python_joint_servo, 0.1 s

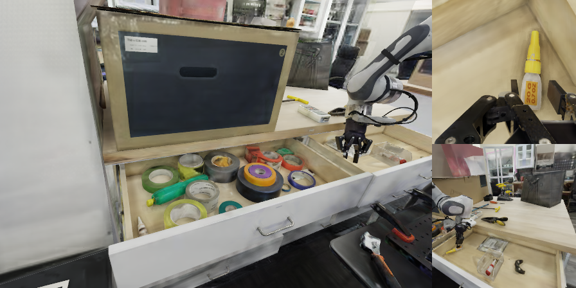R joints -31 35 13 -121 -4 130 12, 434 -125 -100, -37 21 -90, 48 88 0, 40. Camera 33 704 313, 78 -41 -48, -42 -90 9
arm.servo_j([-0.546, 0.605, 0.219, -2.110, -0.068, 2.275, 0.207])
arm.gripper.move(0.040)

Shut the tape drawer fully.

arm.servo_j([-0.593, 0.298, 0.291, -2.408, -0.026, 2.371, 0.118])
